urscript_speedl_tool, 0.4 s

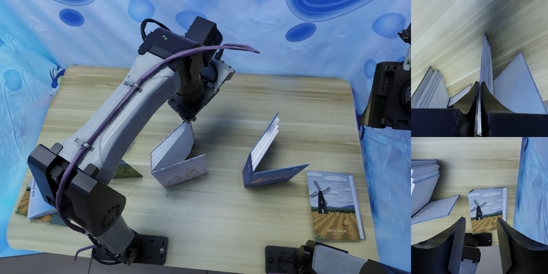R 296 416 195, 5 88 46, 99 -1 -10, 42. L -66 551 270, 9 99 15, 73 4 -69, 2. Camera 723, -4 93 37, 100 4 0

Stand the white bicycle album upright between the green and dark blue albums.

speedl(in_tool([0.000, 0.000, 0.000, 0.00, 0.00, 0.00]), a=5) # right
rq_move(130) # right
speedl(in_tool([0.001, -0.001, 0.002, 0.00, -0.01, 0.00]), a=5) # left
rq_move(149) # left
